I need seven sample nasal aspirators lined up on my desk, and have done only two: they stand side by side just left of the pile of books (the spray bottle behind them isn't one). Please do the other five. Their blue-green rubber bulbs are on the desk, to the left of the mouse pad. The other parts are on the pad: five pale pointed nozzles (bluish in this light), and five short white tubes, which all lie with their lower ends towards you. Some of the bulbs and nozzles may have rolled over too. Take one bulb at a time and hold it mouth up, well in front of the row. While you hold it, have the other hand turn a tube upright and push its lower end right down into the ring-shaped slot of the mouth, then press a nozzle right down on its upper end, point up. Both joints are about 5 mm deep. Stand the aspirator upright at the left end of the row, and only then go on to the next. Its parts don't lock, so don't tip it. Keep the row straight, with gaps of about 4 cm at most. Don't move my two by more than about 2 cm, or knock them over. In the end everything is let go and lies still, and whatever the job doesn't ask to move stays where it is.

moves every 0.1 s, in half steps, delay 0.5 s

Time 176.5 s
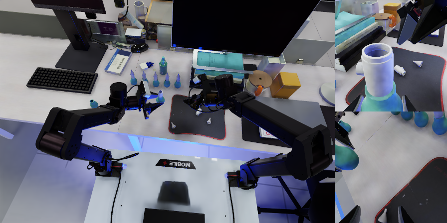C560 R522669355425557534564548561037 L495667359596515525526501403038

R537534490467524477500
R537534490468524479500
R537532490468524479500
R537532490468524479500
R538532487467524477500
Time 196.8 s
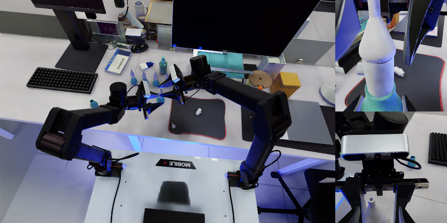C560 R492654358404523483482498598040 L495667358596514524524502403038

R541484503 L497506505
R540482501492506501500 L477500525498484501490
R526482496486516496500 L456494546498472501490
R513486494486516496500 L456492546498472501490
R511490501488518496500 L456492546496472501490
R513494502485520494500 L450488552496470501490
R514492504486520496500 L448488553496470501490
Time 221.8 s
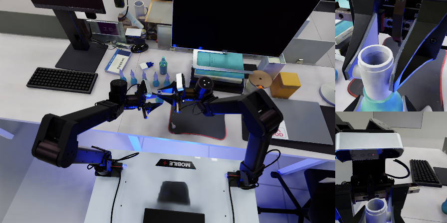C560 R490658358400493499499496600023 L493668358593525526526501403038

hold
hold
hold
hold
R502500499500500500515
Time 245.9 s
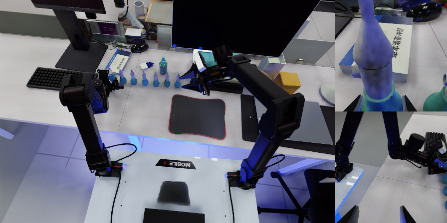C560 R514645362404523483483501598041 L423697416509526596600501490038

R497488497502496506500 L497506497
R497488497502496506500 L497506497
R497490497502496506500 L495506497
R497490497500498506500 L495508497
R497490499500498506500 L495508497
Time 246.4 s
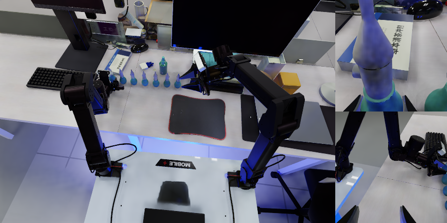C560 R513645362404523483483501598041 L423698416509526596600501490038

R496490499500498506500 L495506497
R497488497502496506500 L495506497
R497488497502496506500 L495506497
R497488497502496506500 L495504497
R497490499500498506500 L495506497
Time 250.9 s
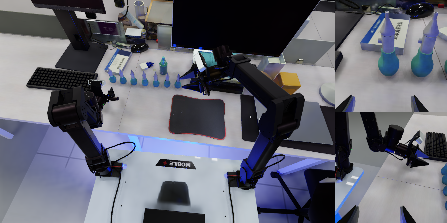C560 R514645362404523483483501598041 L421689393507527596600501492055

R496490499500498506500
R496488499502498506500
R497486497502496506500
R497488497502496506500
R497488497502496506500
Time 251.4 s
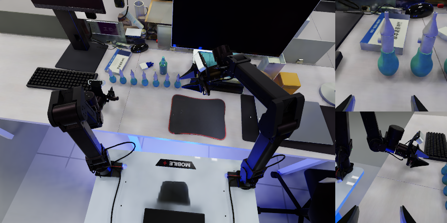C560 R514645362404523483482501598041 L421689393507527596600501492055

R497490499500498506500
R496490499500498506500
R496490499500498506500
R497490497502496506500
R497490497502496506500
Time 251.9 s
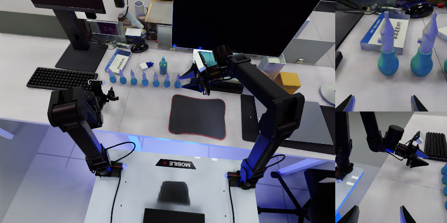C560 R514645362404523483482501598041 L421689393507527596600501492055

R497490497500496506500
R497490497500498506500
R497488497502498506500
R497488497502496506500
R497486497502496506500
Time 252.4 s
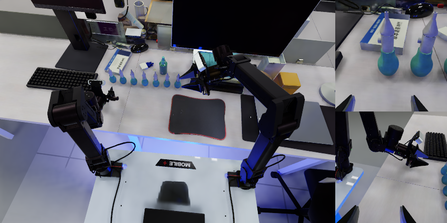C560 R514645362404523483483501598041 L421689393507527596600501492055

R497488497502498506500
R496490499500498506500
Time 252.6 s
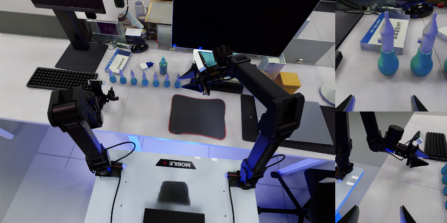C560 R514645362404523483482501598041 L421689393507527596600501492055

done
